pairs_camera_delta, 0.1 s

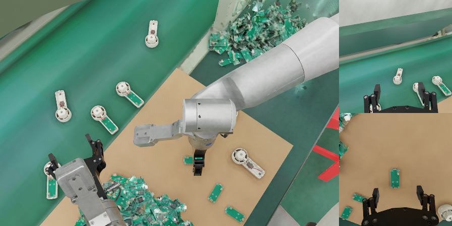R 66 103 770, -1 39 92, -1 -92 39, 71. L -191 75 607, -51 -67 54, 85 -48 22, 71. Camera 804, 0 -38 -92

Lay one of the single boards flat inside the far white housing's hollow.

R: position x=-2 y=+3 z=+2 rotation rx=+0.3 ry=+0.7 rz=+0.8 grip=-40
